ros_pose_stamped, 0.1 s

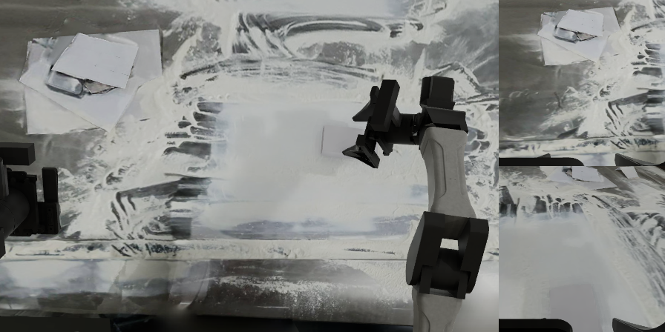R 586 -245 64, 32 84 -45, 95 -28 14, 74. L 336 302 221, 72 0 -70, 0 -100 -1, 74. Camera -64 -56 1140, 47 1 -88, 3 -100 0
right_pose: {position: {x: 0.5862, y: -0.2448, z: 0.0640}, orientation: {x: -0.659, y: -0.538, z: -0.454, w: 0.263}}
right_gripper: {position: 0.0740}
left_pose: {position: {x: 0.3365, y: 0.3017, z: 0.2206}, orientation: {x: -0.921, y: 0.003, z: -0.389, w: 0.002}}
left_gripper: {position: 0.0735}

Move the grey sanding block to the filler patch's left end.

right_pose: {position: {x: 0.5848, y: -0.2453, z: 0.0423}, orientation: {x: -0.670, y: -0.531, z: -0.442, w: 0.272}}
left_pose: {position: {x: 0.3364, y: 0.3017, z: 0.2205}, orientation: {x: -0.921, y: 0.004, z: -0.389, w: 0.002}}
